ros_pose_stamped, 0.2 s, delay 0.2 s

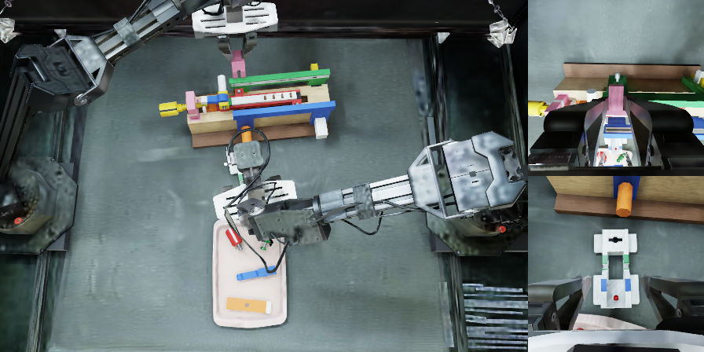R 33 -1 72, 50 10 -86, 20 -98 0, 56. L 279 27 165, -9 0 -100, 13 -99 -1, 15. Camera -180 -17 993, 25 -1 -97, 1 -100 1
right_pose: {position: {x: 0.0330, y: -0.0014, z: 0.0724}, orientation: {x: -0.960, y: -0.097, z: -0.261, w: 0.028}}
right_gripper: {position: 0.0563}
left_pose: {position: {x: 0.2790, y: 0.0274, z: 0.1650}, orientation: {x: -0.997, y: -0.066, z: 0.043, w: 0.002}}
left_gripper: {position: 0.0154}

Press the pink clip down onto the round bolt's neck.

right_pose: {position: {x: 0.0331, y: -0.0013, z: 0.0727}, orientation: {x: -0.960, y: -0.096, z: -0.261, w: 0.028}}
right_gripper: {position: 0.0572}
left_pose: {position: {x: 0.2758, y: 0.0236, z: 0.1507}, orientation: {x: -0.996, y: -0.066, z: 0.060, w: 0.000}}
left_gripper: {position: 0.0000}
